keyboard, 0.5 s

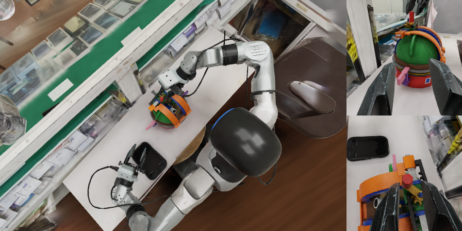R -37 718 251, -60 65 -46, -61 -1 79, 21. L -122 762 66, 35 -5 93, 94 0 -35, 33. Camera 919, 0 97 24, 100 0 0

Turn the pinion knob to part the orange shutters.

R> d12 r13 w9 L> x1
